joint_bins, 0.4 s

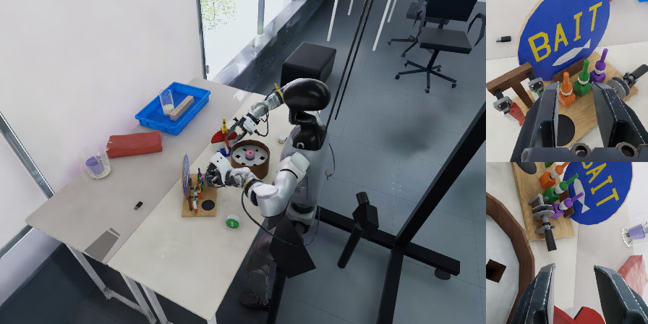R joints -76 -84 83 -20 30 -9 17, 300 -59 149, 43 75 -50, 73 4 69, 30. L joints -40 108 -54 -49 -101 -2 32, 288 165 159, 86 -16 -49, -20 -98 -2, 25. Camera -102 813 966, 26 -66 -70, -93 -38 1

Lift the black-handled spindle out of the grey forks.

96 183 135 163 121 178 173 94 104 142 156 156 123 182 44 78
